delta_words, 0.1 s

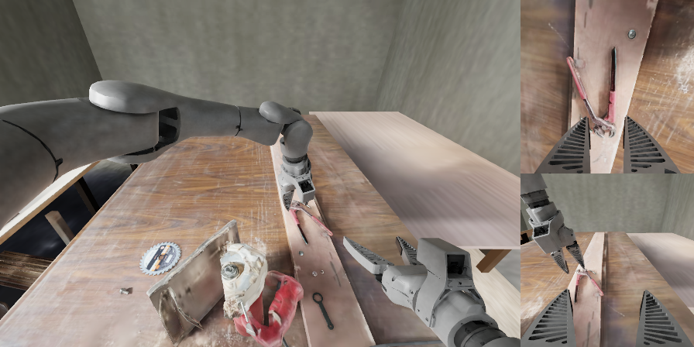R 271 414 337, -3 36 93, 100 3 2, 119. L 129 499 572, 14 95 27, -95 21 -23, 59. Base. Camera 604, 0 54 84, 100 0 0

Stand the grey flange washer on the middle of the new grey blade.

R right 0 L right 0 open 1 B496497511
